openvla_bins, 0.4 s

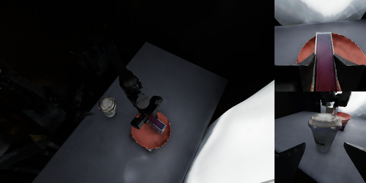R -220 72 934, 94 22 28, -7 88 -47, 86. L 86 146 871, 57 72 38, -63 69 -36, 27. Camera 944, 0 -47 -88

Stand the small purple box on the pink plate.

128 128 128 128 129 128 255 128 133 136 128 128 128 64
